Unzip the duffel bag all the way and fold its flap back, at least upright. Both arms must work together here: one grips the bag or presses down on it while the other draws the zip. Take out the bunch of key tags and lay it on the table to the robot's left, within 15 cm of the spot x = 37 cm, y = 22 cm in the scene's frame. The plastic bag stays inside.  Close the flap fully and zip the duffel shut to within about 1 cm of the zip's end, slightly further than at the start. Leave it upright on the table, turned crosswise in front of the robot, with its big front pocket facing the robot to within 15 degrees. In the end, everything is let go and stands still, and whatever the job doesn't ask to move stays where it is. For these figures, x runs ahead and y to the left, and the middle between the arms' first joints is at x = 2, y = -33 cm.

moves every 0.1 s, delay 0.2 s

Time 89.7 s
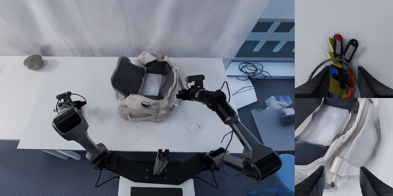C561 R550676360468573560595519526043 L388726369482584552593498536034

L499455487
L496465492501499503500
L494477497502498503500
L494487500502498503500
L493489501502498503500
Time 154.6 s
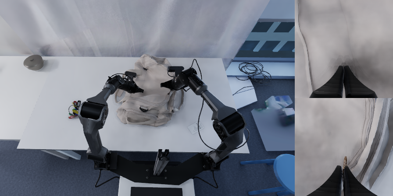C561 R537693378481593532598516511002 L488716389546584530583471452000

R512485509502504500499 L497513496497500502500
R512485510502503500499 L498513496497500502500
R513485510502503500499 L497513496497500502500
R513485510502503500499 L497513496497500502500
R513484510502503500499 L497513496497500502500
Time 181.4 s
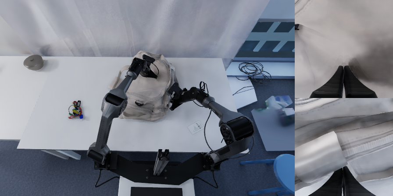C561 R537714367459586529560502580000 L504711417520590539585504448000

R464503484500506500500 L521504486497503497500
R466502486500506500500 L522505484497503497500
R467502486501506500500 L524505481497503497500
R467501486501507501500 L526505478496503498500
R466500486502507501500 L527505475496503498500
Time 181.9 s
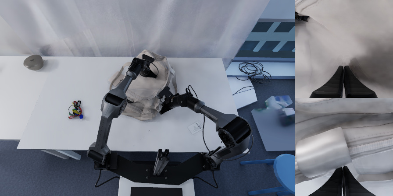C561 R525715360463587532568502573000 L503711417520589540585504448000

R465498487503507501500 L527505473496503498500
R465497489504506502500 L527506471496503498500
R466497490505506503500 L527506470496503498500
R466497492506505505500 L527506469495503499500
R466496493507505506500 L526507468495503499500
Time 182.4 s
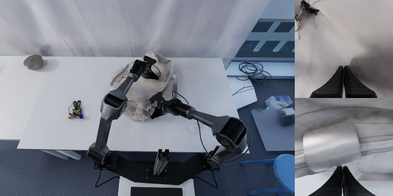C561 R515716353469588535577501564000 L507710413521589541585504448000

R464495496507507508500 L526507467494503499500
R463495497506509510500 L525506467494503499500
R463494499505510511500 L524507466494503499500
R464494501505511511500 L523508466494503500500
R465494503505511511500 L522507467494503500500
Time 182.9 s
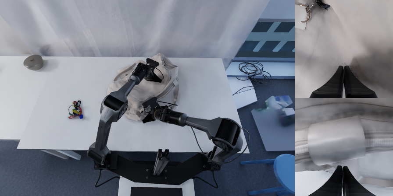C561 R506717348472585544585501553000 L511710408522588542585504448000

R466495505505511511500 L520507468494503500500
R468495508505511510500 L518508470494502500500
R469496511505511509500 L516508472494502500500
R470496515505511509500 L514508474494502501500
R471497518505511509500 L512508476494502501500
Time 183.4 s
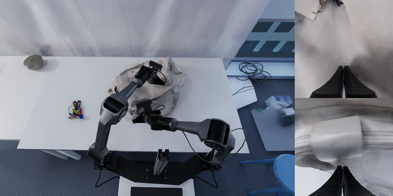C561 R494716348470579553592510537000 L515709403523588542585503447000

R473497520504511508500 L510509478494502501500
R477497521504509506500 L509509480494502501500
R482498520504508505500 L507509481494501501500
R489499517504505502500 L506509481494501501500
R492499516504504502500 L506509482493501501500
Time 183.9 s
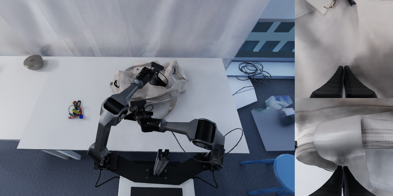C561 R483716352470574561595520522000 L517709401524587542584503446000

R493499516503503501500 L506509482493501501500
R493499517503503501500 L504509484494501501500
R493500517503503501500 L503510484494501502500
R494500517503504501500 L504509485494501502500
R495500518503504501500 L503509485494501501500
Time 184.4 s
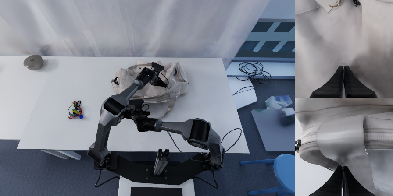C561 R479716354470572563595524518000 L518709400524587542584503446000

R497500517503503500500 L503509486494501501500
R499500515503502499500 L503509486494500502500
R501500514503502499500 L502509486494501502500
R502500513503501499500 L502510486494501502500
R503501512503501498500 L501511486494501502500
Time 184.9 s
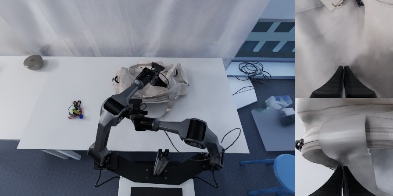C561 R476715356471571564595527514000 L518709400524587542584502446000

R503500512503501498500 L502510486494501502500
R503500512503501498500 L502509487494501502500
R503500511 L502509487494501502500
R504501510 L501510486494501502500
R505501508 L501511486494501502500
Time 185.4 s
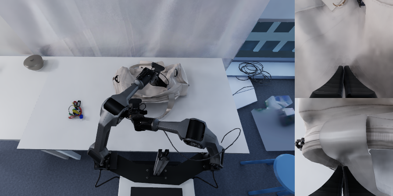C561 R476715357471570565595526515000 L519709399525587542584502446000

R505501507 L501511486494501502500
R505501506 L501509487494501502500
R505501504 L501509487494500502500
R504501503 L500510487494500502500
R504501503 L499510487494500502500
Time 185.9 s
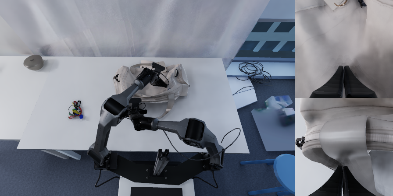C561 R475715358471569566595526516000 L519709399525587542584502446000

R504501503 L499510487494500502500
R504501502 L499510487494500502500
R503501501 L499510488494500502500
R503500501 L498510488494500502500
R503501501 L498510488494500502500
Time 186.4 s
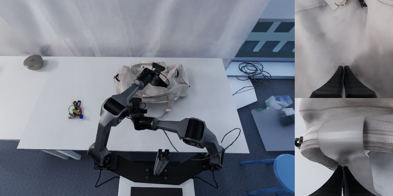C561 R476715359471569566596526515000 L519709399525587542584502446000

R502501501 L498510488494500502500
R502500500 L498510488494500503500
R502500500 L498510488494500503500
R502500501 L498510488494500502500
L498510487493500503500
L498510488494501503500
L498510487493500503500
L497511487493500503500
R503495488 L498500490493500503500
R505490477 L498489492493500503500
R514485470500498499500 L498479494494500503500
R515478462500493501500 L498469499496501501500
R514473460501488501500 L496463502
R515472462501486501500 L494458505504500498500
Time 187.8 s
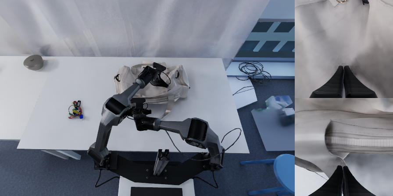C561 R485715358480570568598519509000 L519708397522591535584501446000

R512475465501485501500 L492455508507499496500
R512477467501484501500 L483451504511498494500
R513478466500483501500 L473446498514497493500
R511479468500483501500 L471445496516496492500
R512479469500484502500 L468445498518496491500
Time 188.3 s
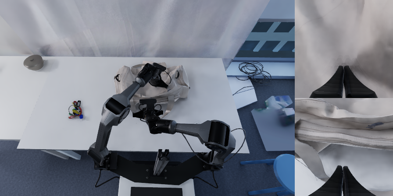C561 R500707352480571568598513516000 L517705391519594528584500445000

R514480470500484502500 L466446498519496491500
R514480471500485502500 L467447498518496491500
R515480471499485501500 L467446497519496491500
R516480471500485501500 L466446496519496491500
R516481472500485501500 L467447496518496491500
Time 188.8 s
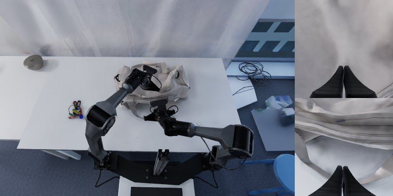C561 R514701346477571566596507526000 L505697382522591536585500448000

R517481473500485501500 L467447495518496491500
R519481475500485501500 L467448494518496492500
R517482476500486501500 L469450494518496492500
R506486479500488502500 L477455501516497493500
R501487480501489503500 L480457503516497494500
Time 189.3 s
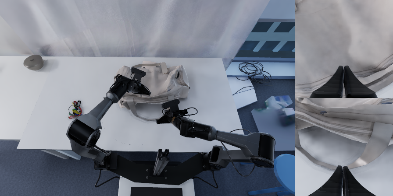C561 R528695340474573563593502536000 L492688373526586545587499451000

R500488482501489503500 L482458503515497494500
R500488483501489503500 L482459503515497494500
R498488484500489504500 L483460504515497495500
R495489484500490504500 L485461505514497495500
R493490485501491504500 L487462506514497495500
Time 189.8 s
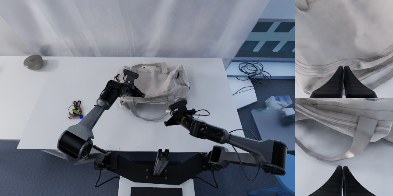C561 R536692337473574561591498541000 L486684369528582549588499453000

R492490486501491505500 L487463507514497496500
R492490487501491505500 L488464506513498496500
R492490487501491505500 L488464507513498496500
R490490487501491505500 L488464507513498496500
R488491488501492505500 L490466508513497496500
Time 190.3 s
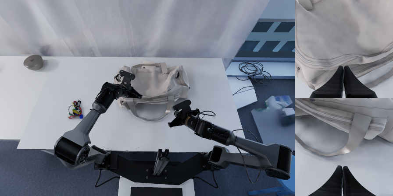C561 R540691336473575560590497544000 L483682367529581552588498453000

R486492489502492506500 L492468509512497497500
R485492490502493506500 L493468509512498497500
R484492490502492506500 L493468510512498497500
R483491490502492506500 L493468510512498497500
R483491491502493506500 L493468510512498497500
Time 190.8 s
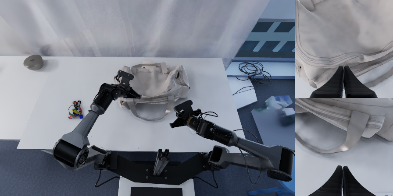C561 R542691335473576559589497545000 L482681366529580552588498453000

R484492492501494506500 L495472509510498497500
R488495495501495505500 L498480507508499498500
R493496497500497503500 L499489504504499499500
R497498498 L499495502
L499498501
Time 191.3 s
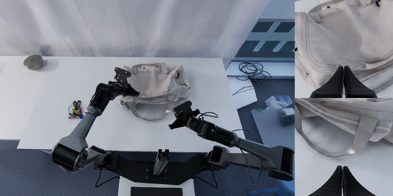C561 R538689333466573559587500549000 L480674368531574560589499455000

hold
hold
hold
hold
hold
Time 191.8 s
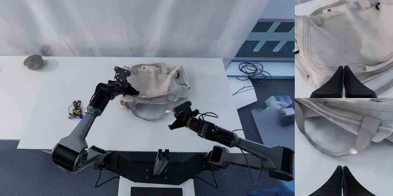C561 R538689333465573558586501550000 L480673369531573561589500455000

hold
hold
hold
hold
hold
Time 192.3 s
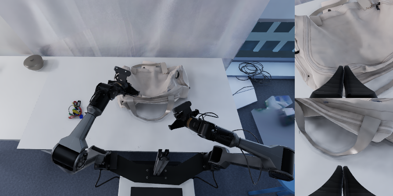C561 R538689333465574558586501551000 L480673369531573561589500455000

hold
hold
hold
hold
hold
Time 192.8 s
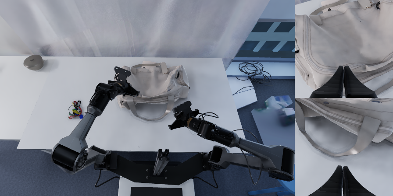C561 R538688333465573558586501551000 L480673369531573561589500455000

done
